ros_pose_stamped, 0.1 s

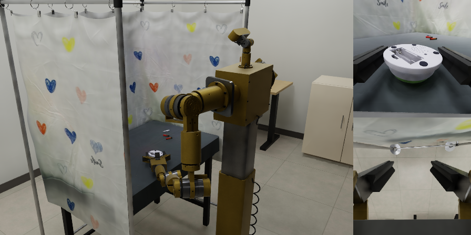R 371 -455 144, 1 3 -100, 100 -1 1, 71. L 414 157 34, 70 -70 -9, -71 -71 0, 89. Camera -675 1445 875, 55 -76 -34, -81 -59 0
right_pose: {position: {x: 0.3706, y: -0.4551, z: 0.1439}, orientation: {x: -0.709, y: -0.705, z: -0.014, w: 0.007}}
right_gripper: {position: 0.0707}
left_pose: {position: {x: 0.4136, y: 0.1567, z: 0.0344}, orientation: {x: 0.683, y: -0.283, z: 0.622, w: 0.257}}
left_gripper: {position: 0.0892}

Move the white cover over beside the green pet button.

right_pose: {position: {x: 0.3700, y: -0.4554, z: 0.1438}, orientation: {x: -0.711, y: -0.703, z: -0.013, w: 0.006}}
right_gripper: {position: 0.0721}
left_pose: {position: {x: 0.4125, y: 0.1587, z: 0.0346}, orientation: {x: 0.684, y: -0.284, z: 0.622, w: 0.256}}
left_gripper: {position: 0.0907}
